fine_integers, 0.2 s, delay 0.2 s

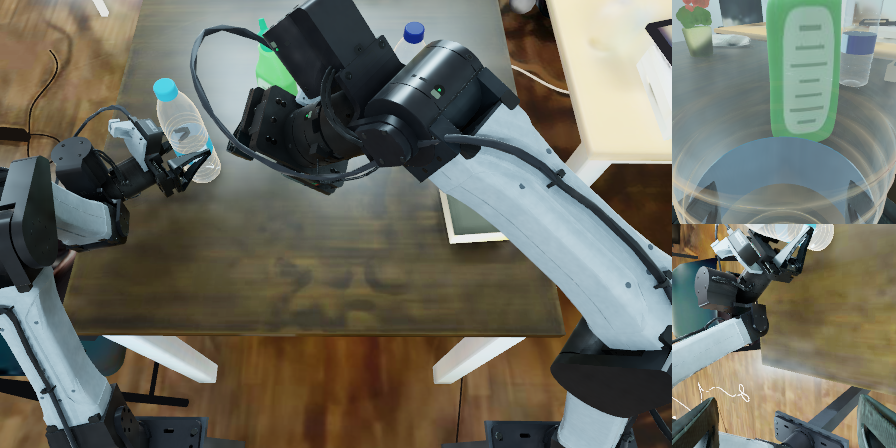R 289 94 315, 27 63 -73, -2 -75 -66, 68. L 474 266 75, 64 -76 -8, -76 -65 0, 60. Camera -3 7 749, 43 1 -90, 1 -100 -1
28852,9412,31520,-24071,1533,-3251,6798,47445,26640,7494,17837,-8249,16446,6003

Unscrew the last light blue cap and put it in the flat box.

28773,9306,31815,-24011,1525,-3301,6828,47368,26531,9761,17851,-8287,16482,5185
